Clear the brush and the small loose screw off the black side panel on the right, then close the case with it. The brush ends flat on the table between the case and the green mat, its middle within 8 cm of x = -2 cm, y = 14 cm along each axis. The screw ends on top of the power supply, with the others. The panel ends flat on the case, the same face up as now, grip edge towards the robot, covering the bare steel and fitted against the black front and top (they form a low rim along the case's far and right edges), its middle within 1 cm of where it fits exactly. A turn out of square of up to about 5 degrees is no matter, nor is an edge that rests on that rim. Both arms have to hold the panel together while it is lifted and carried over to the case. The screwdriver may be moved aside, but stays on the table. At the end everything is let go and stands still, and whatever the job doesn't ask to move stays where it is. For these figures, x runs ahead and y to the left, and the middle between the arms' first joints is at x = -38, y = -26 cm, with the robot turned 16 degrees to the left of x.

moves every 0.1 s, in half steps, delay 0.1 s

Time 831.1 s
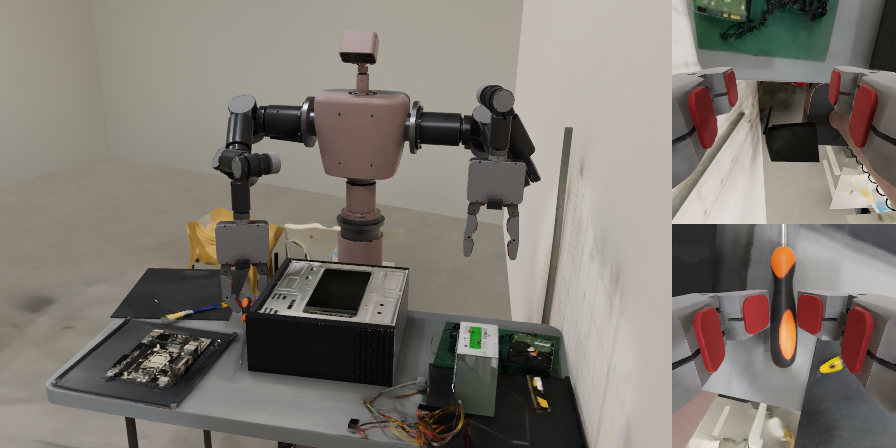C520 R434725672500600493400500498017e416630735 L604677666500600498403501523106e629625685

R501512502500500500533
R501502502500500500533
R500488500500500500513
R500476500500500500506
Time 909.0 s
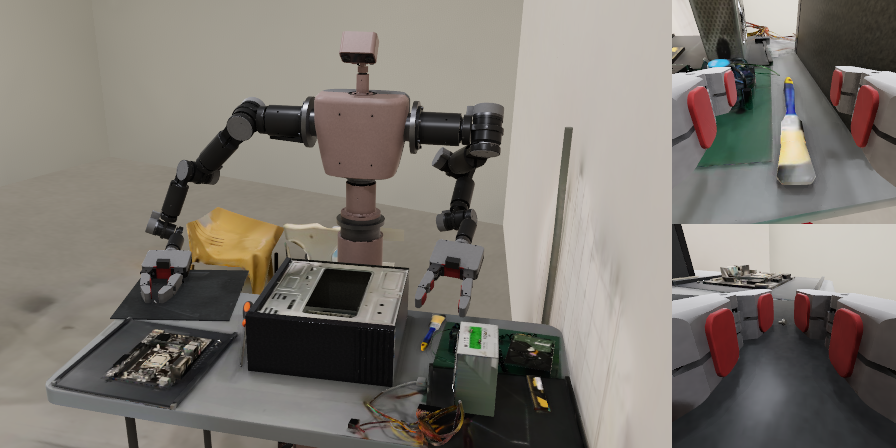C520 R362725698502510401400499498027e373657805 L570713657463531412408500539106e612657803

R500504500
R499506498
R499504498
R500504500
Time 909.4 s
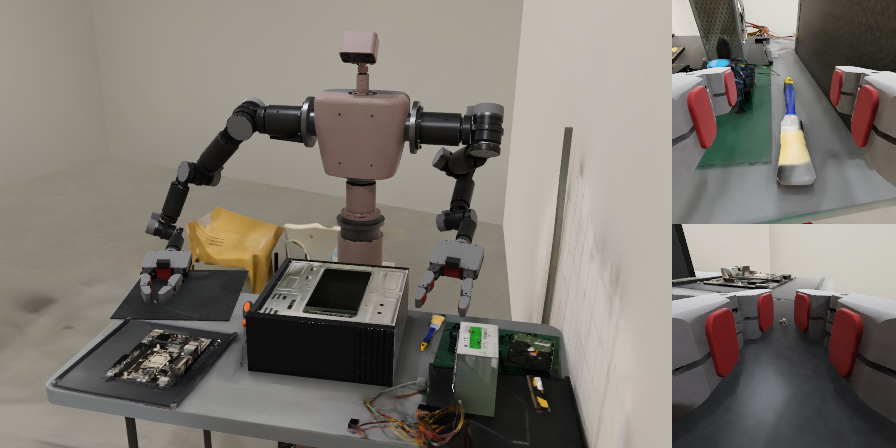C520 R362725698502509400400500498027e374658804 L570713657463531412408500539106e612657803

R500506500
R500506500
hold
hold
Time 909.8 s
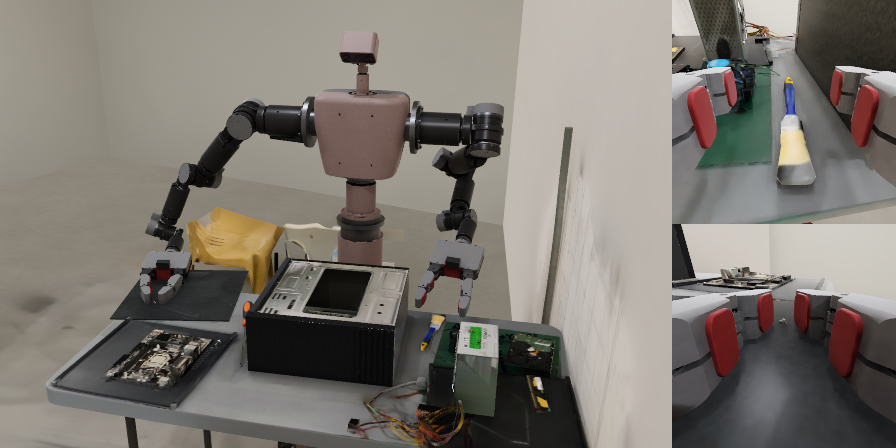C520 R362725698502509400400500498027e375659803 L570713657463531412408500539106e612657803

hold
hold
hold
R500502500500500500485
R500502500500500500485
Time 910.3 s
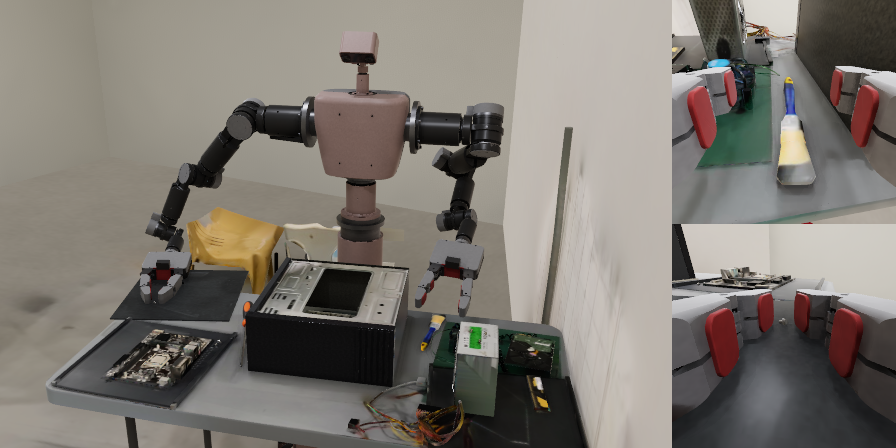C520 R362725698502508400400500498020e375659803 L570713657463531412408500539106e612657803

hold
hold
hold
hold
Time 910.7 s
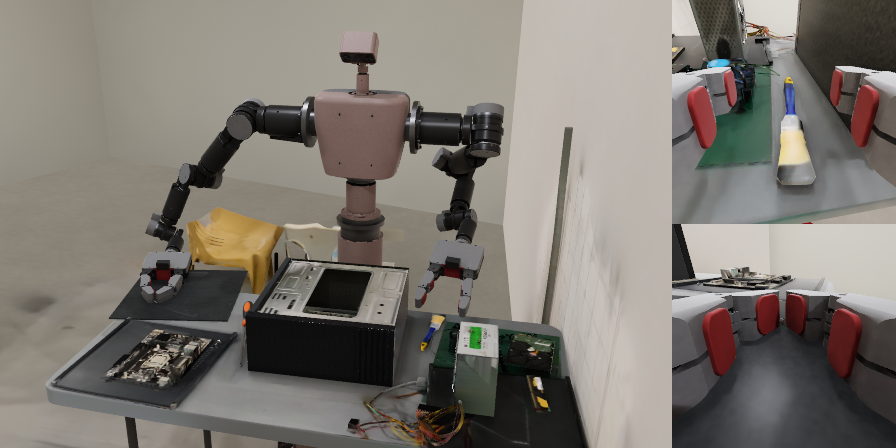C520 R362725698502508400400500498010e375659803 L570713657463531412408500539106e612657803

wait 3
R500494500
R500486500
R501492504
hold
hold
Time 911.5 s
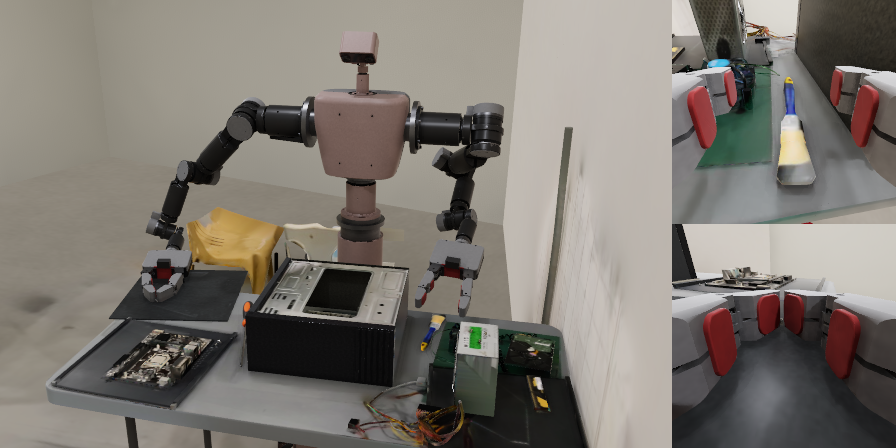C520 R363725698502509400400500498010e373657806 L570713657463531412408500539106e612657803

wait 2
R498500499500516500500
R496500499500532500500
R502502506501536498500
R499502504501536498500
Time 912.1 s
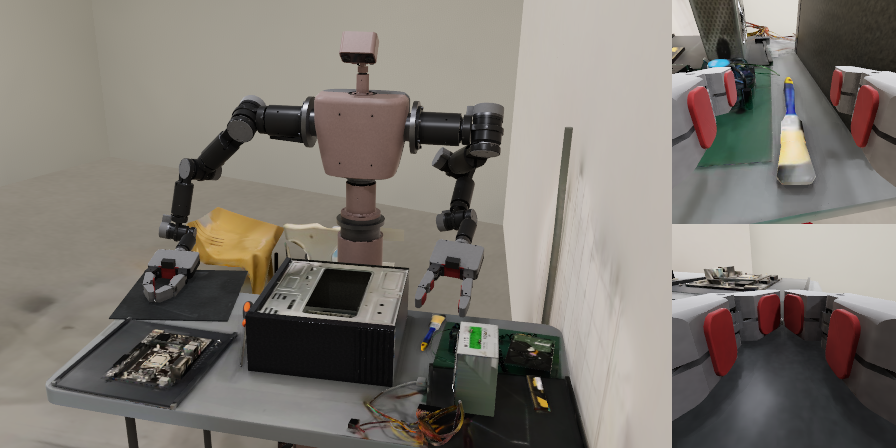C520 R362724698486509401401498514010e375658813 L570713657463531412408500539106e612657803

R499502504499536498500
R497500505499538498500
R499500502499538496500
R499500502497536497500
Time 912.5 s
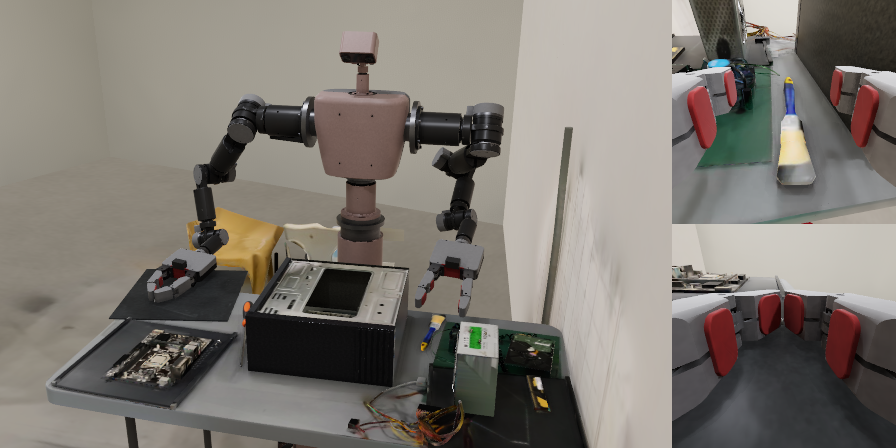C520 R361724698459510409409498541010e386665820 L570713657463531412408500539106e612657803

R499502502499536498500
R497502503499536498500
R499500502497522497500
R502502499499506498500
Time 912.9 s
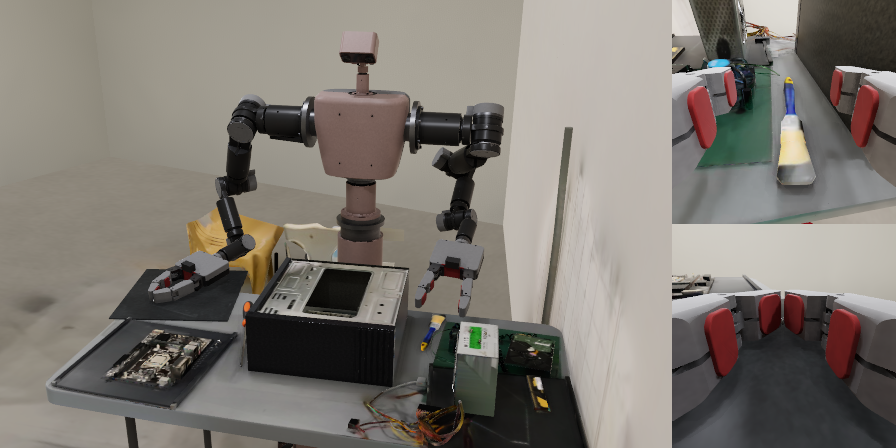C520 R361725699437510423422500563010e402675818 L570713657463531412408500539106e612657803

R500504500
R499504498
R500504500
R500504500
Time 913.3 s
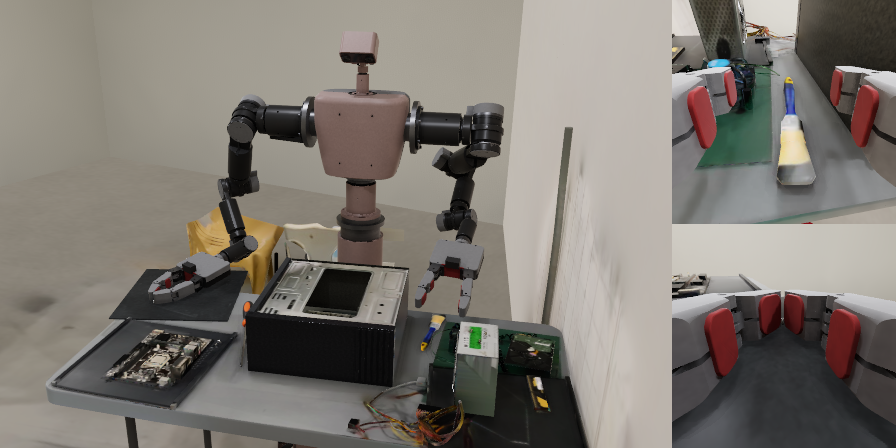C520 R361725699437510423423500563010e404676817 L570713657463531412408500539106e612657803

R500504500
R500504500500500500519
R500506500500500500519
R500504500500500500505
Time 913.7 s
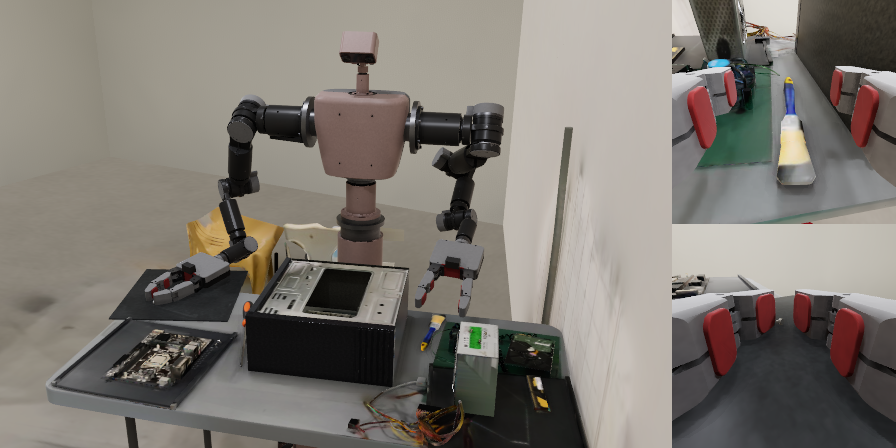C520 R360725699436509423423500564027e404676817 L570713657463531412408500539106e612657803

hold
hold
hold
hold
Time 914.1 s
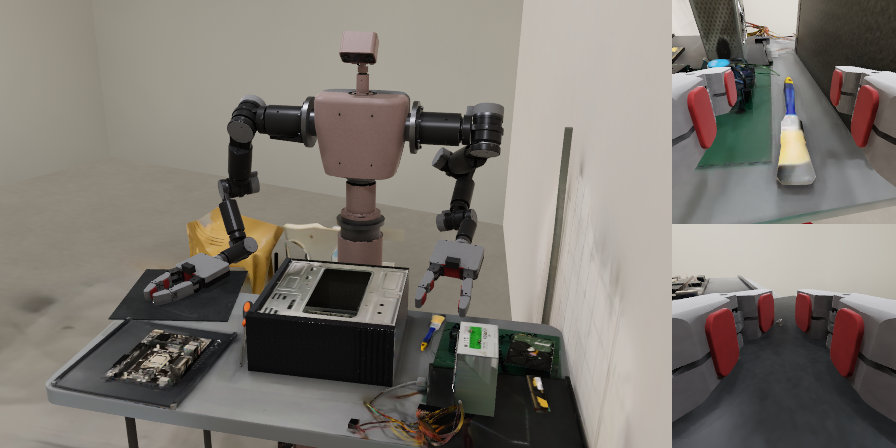C520 R360725699436509423423500564026e404676817 L570713657463531412408500539106e612657803

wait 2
R500492500
R500482500
R502486499500484500500
R501494498500468500500
R500498500500462500500
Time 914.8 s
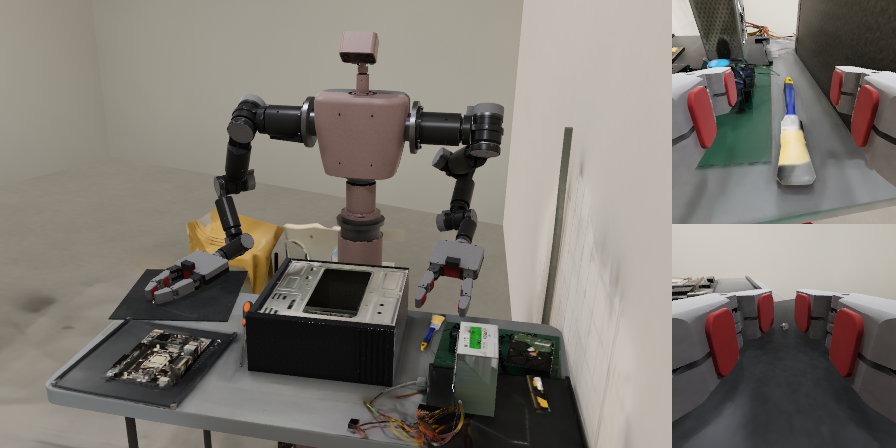C520 R361724698443510418418500557026e398672819 L570713657463531412408500539106e612657803

R500498500501462502500
R498498501501462504500
R500498500501462502500
R500502500501464502500
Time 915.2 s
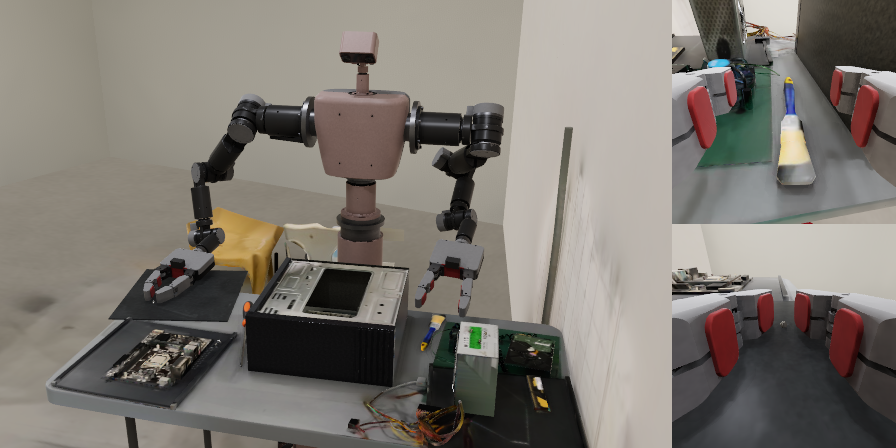C520 R361724699469510406405501531026e380661819 L570713657463531412408500539106e612657803

R499500498501464502500
R499498498501462502500
R498498499501462502500
R497502497501480502500
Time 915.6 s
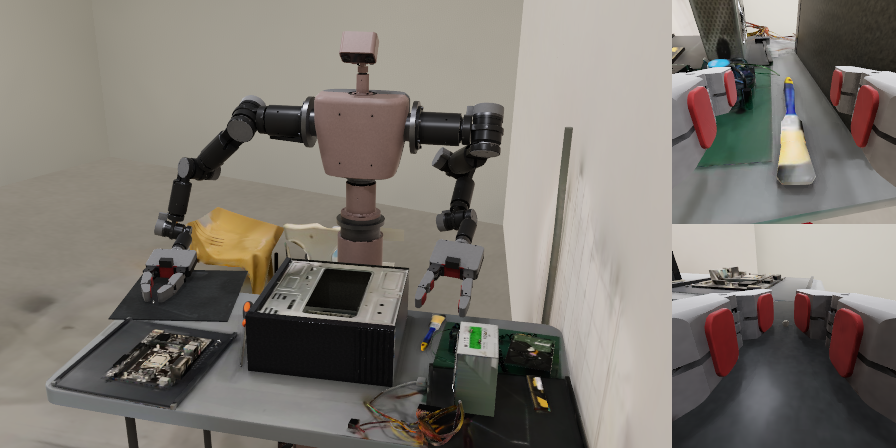C520 R361724699501510401400500499026e373656810 L570713657463531412408500539106e612657803

R497502495
R500504500
R500504500
R500504500
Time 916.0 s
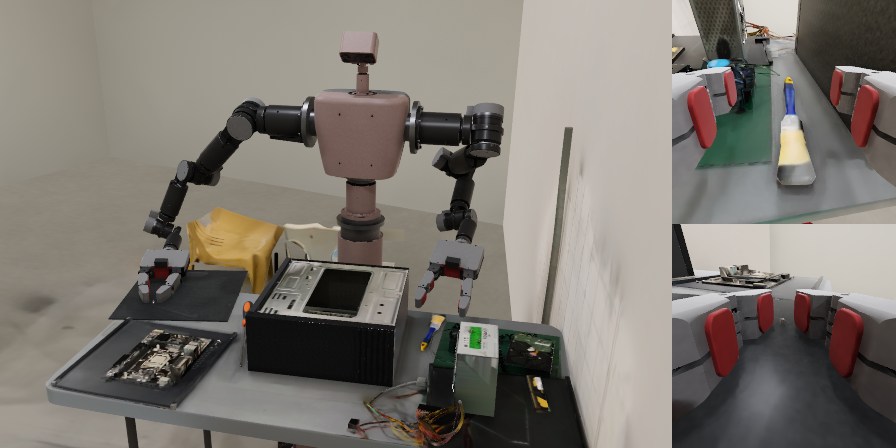C520 R361725699502510401400499498026e373657805 L570713657463531412408500539106e612657803

hold
R501502498
R500504500
R500504500
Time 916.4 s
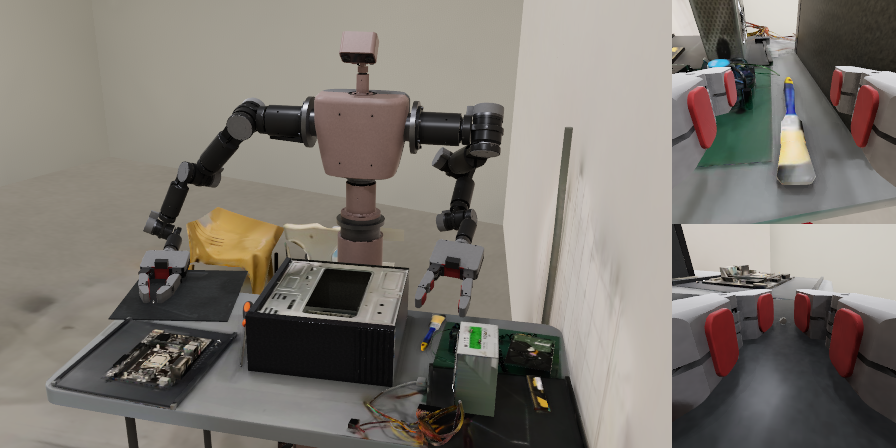C520 R361725699502510400400499498026e374658804 L570713657463531412408500539106e612657803

R502504499
R500504500
R500504500
hold
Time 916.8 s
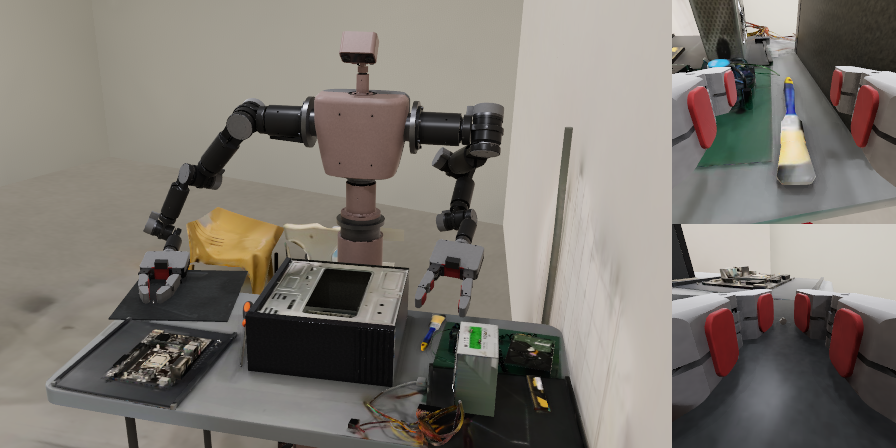C520 R361725698502509400400500498026e375659802 L570713657463531412408500539106e612657803

hold
hold
hold
R500502500500500500485
R500502500500500500485
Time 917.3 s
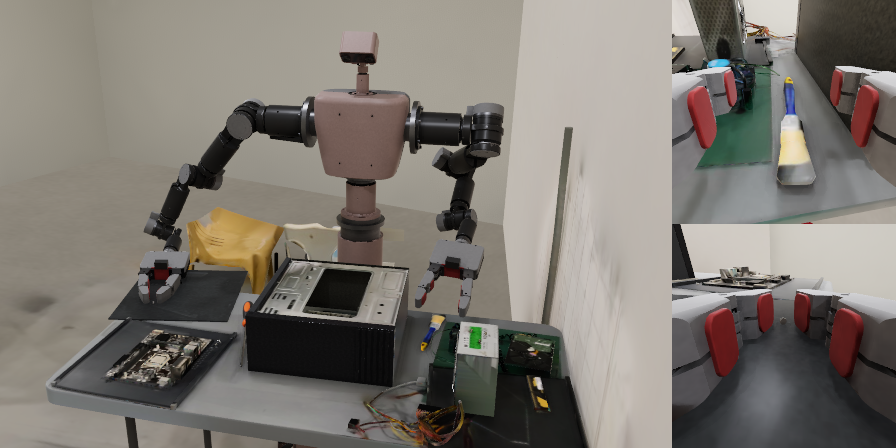C520 R361725698502509400400500498012e375660802 L570713657463531412408500539106e612657803

hold
R500500500500500500505
hold
hold
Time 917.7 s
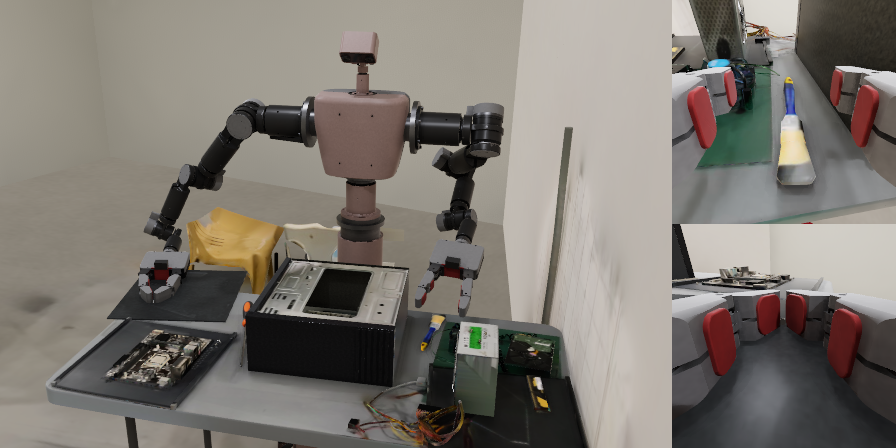C520 R361725698502509400400500498010e375660802 L570713657463531412408500539106e612657803

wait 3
R500494500
R500486500
R501478502
R501472502
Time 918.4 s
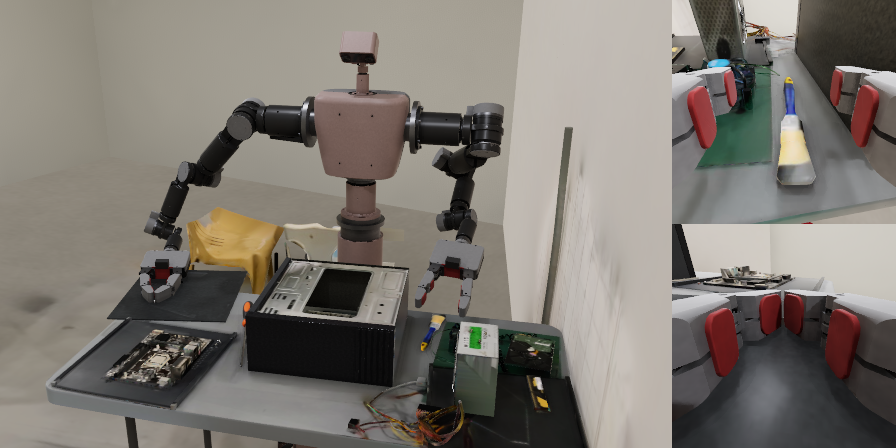C520 R362724698502509400400500498010e373657805 L570713657463531412408500539106e612657803

R501472502
R499472502
R501474502
R500482500
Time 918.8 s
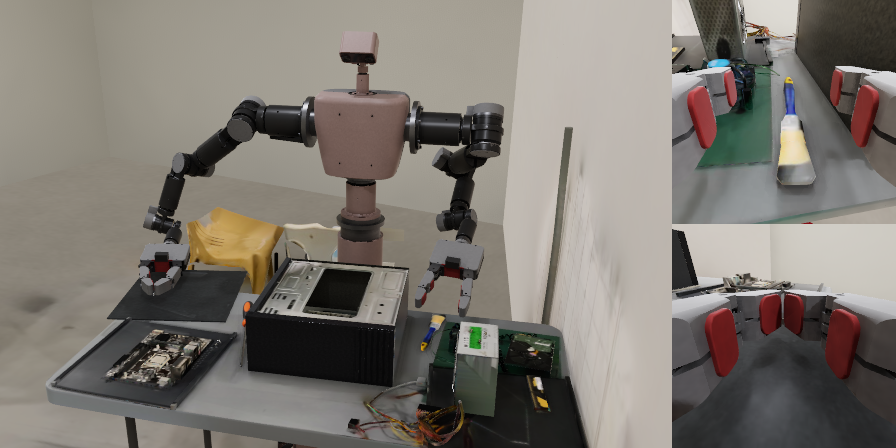C520 R362718699503510400400500497010e368651810 L570713657463531412408500539106e612657803

R500492500
hold
hold
hold
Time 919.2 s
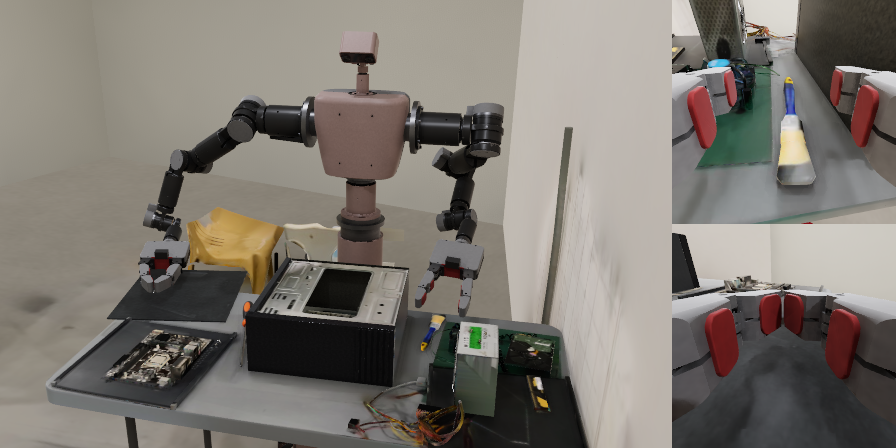C520 R362717699503510401400500497010e367649810 L570713657463531412408500539106e612657803

R498508501
R500514500
R500514500
R500514500
R499512498
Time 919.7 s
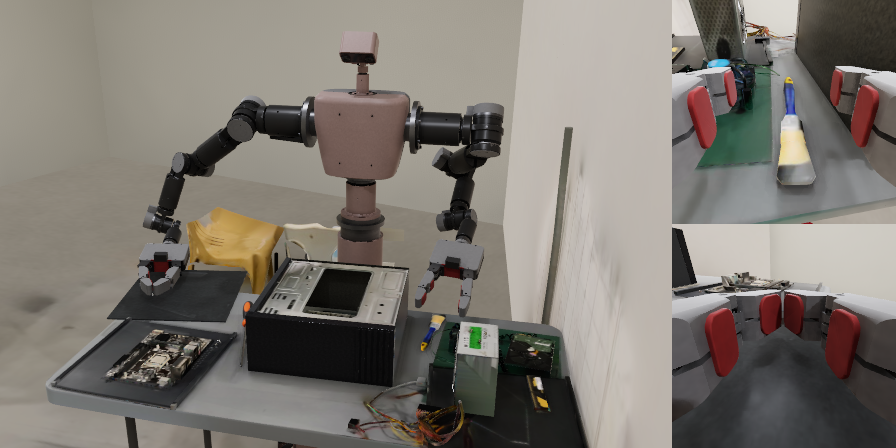C520 R361720699502510401400499498010e369651809 L570713657463531412408500539106e612657803

R499512498
R500510500
R500508500
R499508498
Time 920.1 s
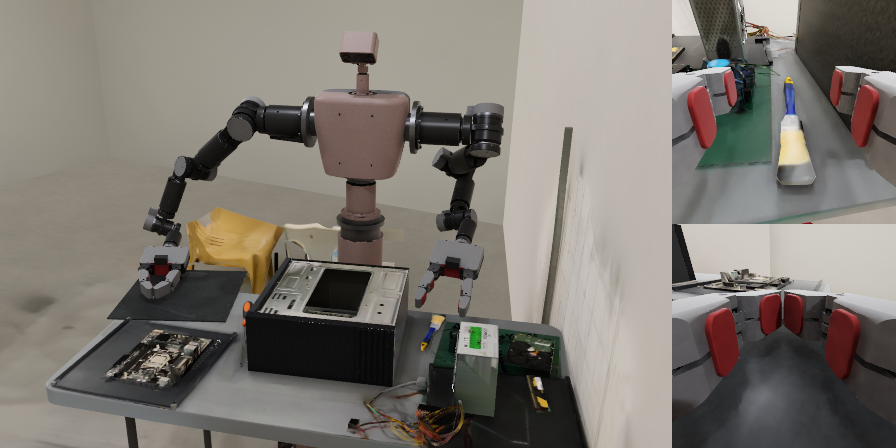C520 R361722699502510401400499498010e371654807 L570713657463531412408500539106e612657803

R499508498
R500506500
hold
R500504500
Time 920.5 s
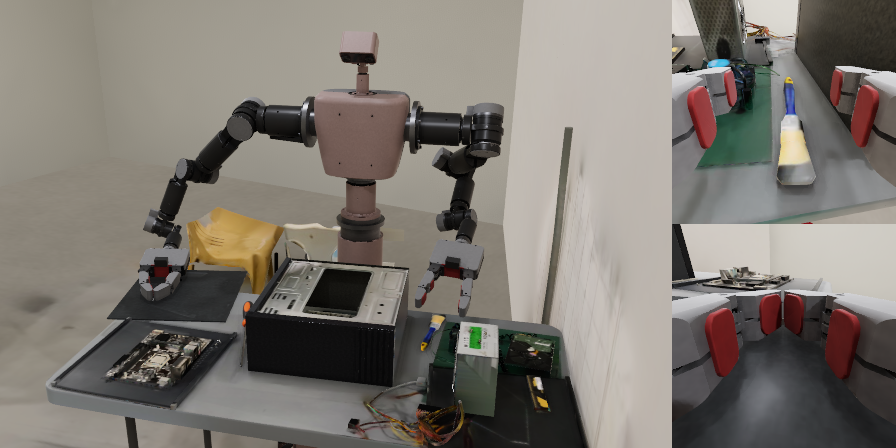C520 R361724699502510401400499498010e372656806 L570713657463531412408500539106e612657803

R500506500
R500504500
R499504498
R499504498
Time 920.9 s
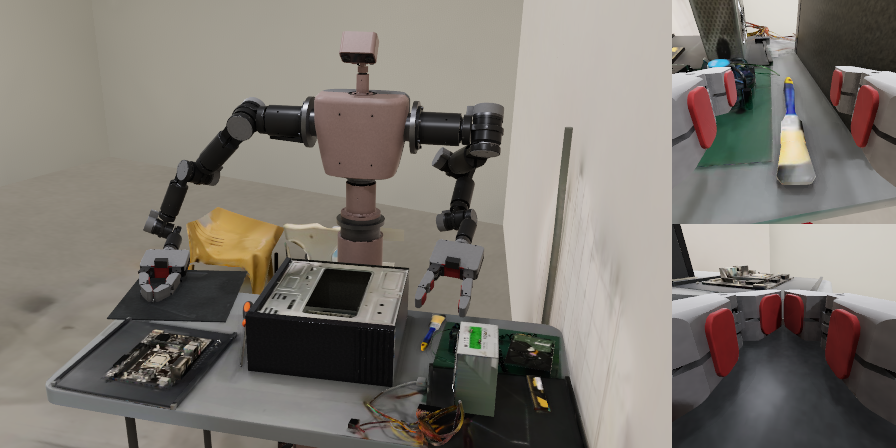C520 R361725699502510401400499498010e373657805 L570713657463531412408500539106e612657803

R502504499
R500504500
R500504500
R500504500
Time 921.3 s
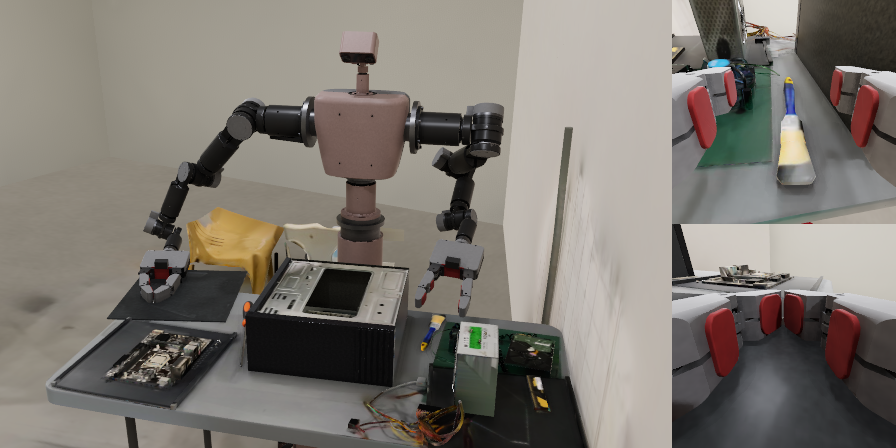C520 R361725699502510400400499498010e374658804 L570713657463531412408500539106e612657803

hold
R499504498500500500519
R502506499500500500519
R502504499500500500506
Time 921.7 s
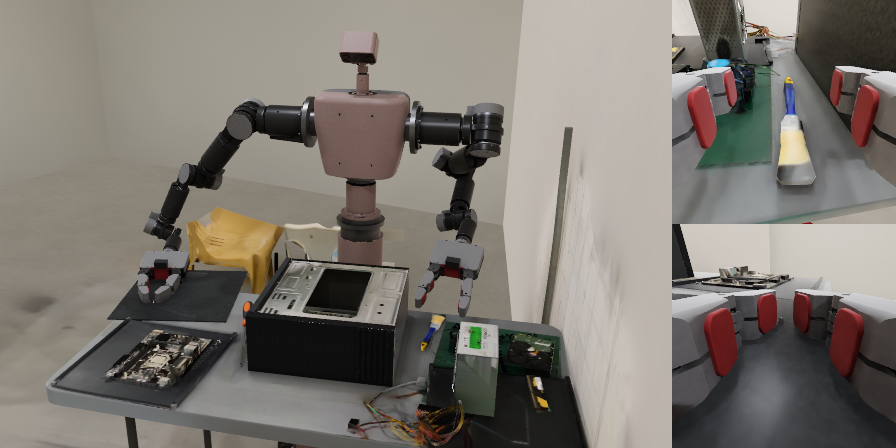C520 R361725698502509400400500498025e375659802 L570713657463531412408500539106e612657803

hold
hold
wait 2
R500490500
R501478502
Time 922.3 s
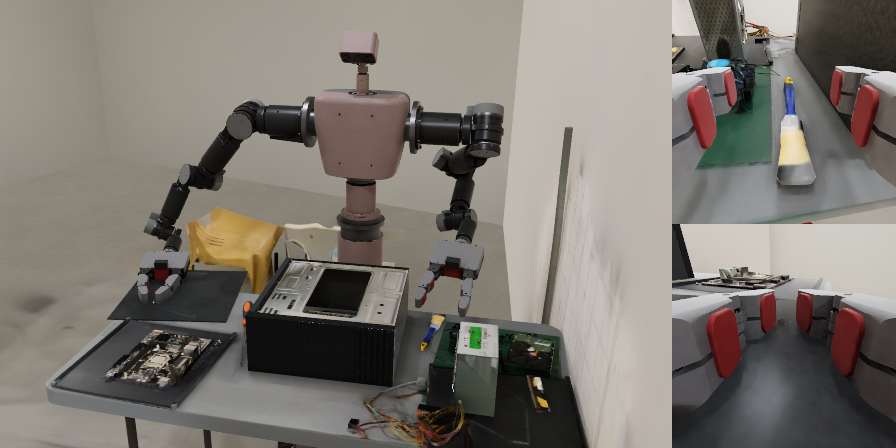C520 R361725698502509400400500498027e375659802 L570713657463531412408500539106e612657803

R502486501
R506498498
R507500496
R506500498
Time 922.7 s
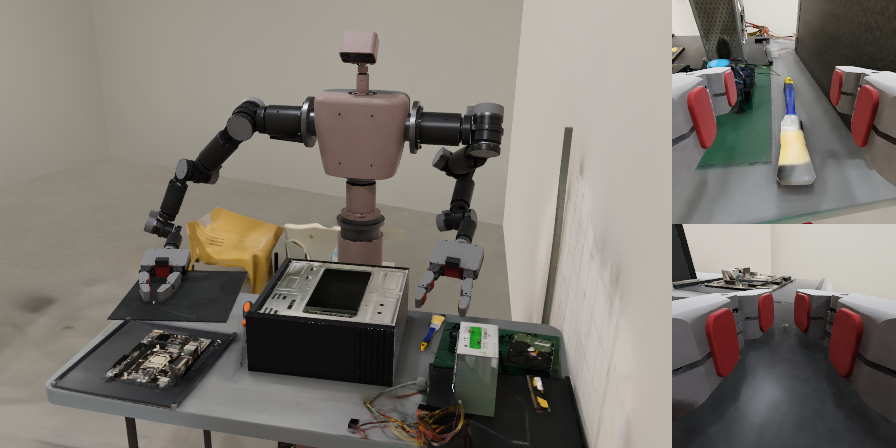C520 R362724698503510400400500497025e372656806 L570713657463531412408500539106e612657803

R502502499
R500504500500500500505
R500504500500500500505
R500504500
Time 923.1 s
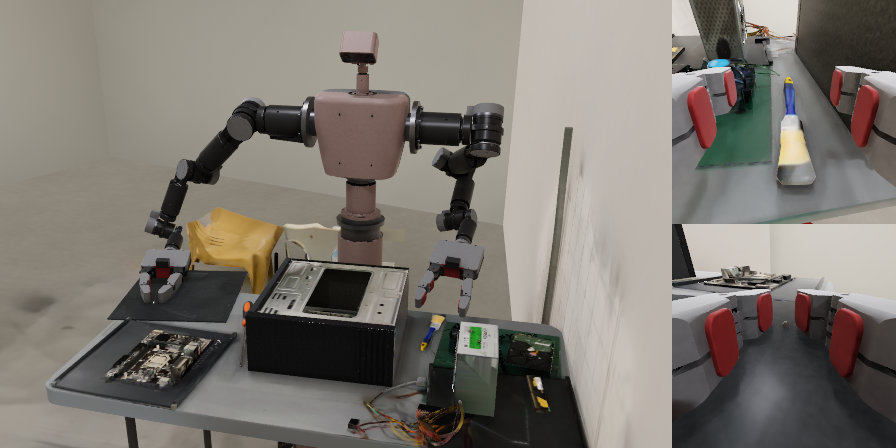C520 R362725698502510401400499498029e372656806 L570713657463531412408500539106e612657803

R499504498
R499504498
R500504500
R500504500500500500505
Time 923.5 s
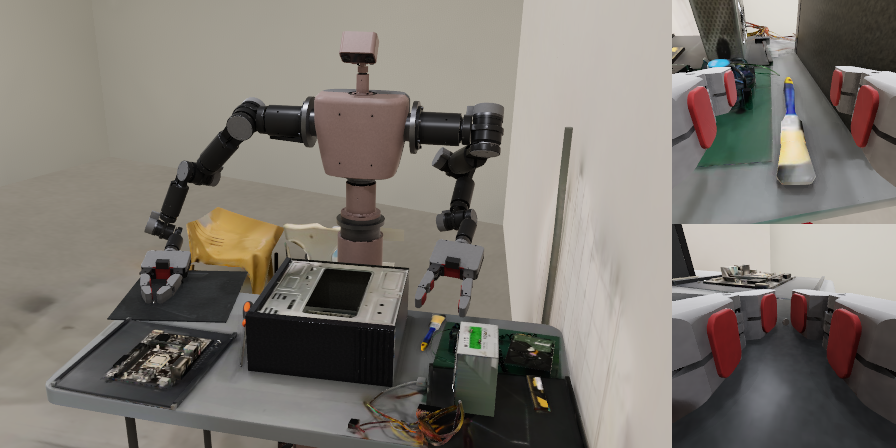C520 R362725698502510401400499498025e373658805 L570713657463531412408500539106e612657803

R502504499
R502504499
R500504500
R500504500
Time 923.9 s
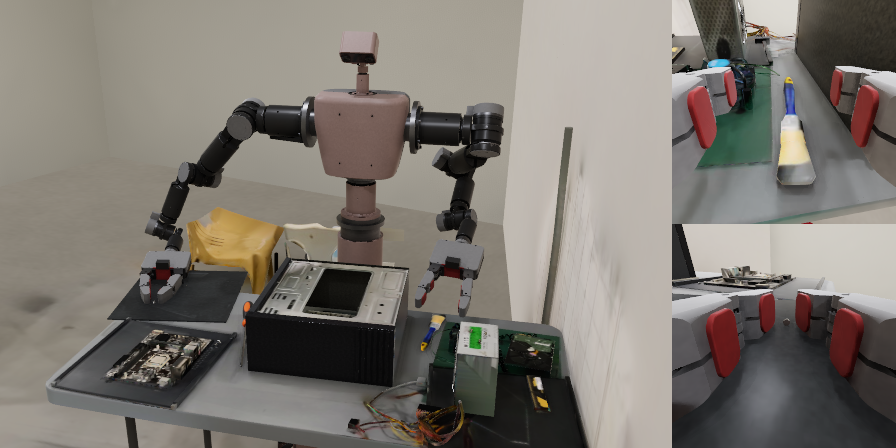C520 R362725698502509400400500498027e374659804 L570713657463531412408500539106e612657803

hold
hold
hold
hold
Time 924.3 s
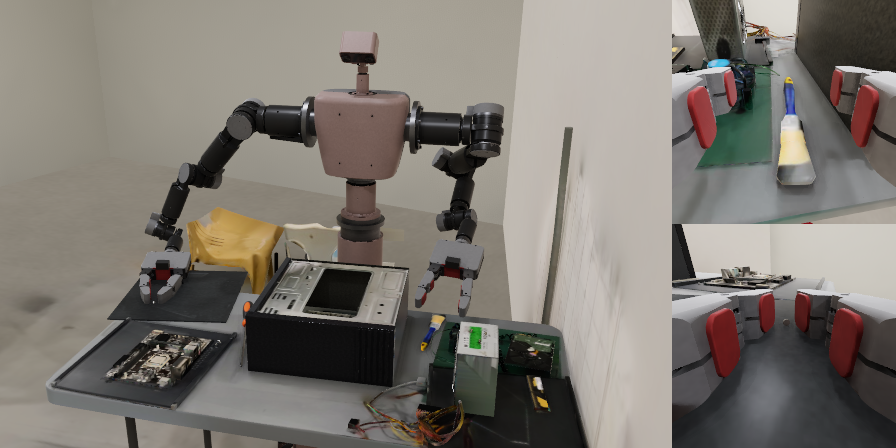C520 R362725697502509400400500498027e374659803 L570713657463531412408500539106e612657803

hold
R500490500
R500478500
R498486501
R498498499
R499502496
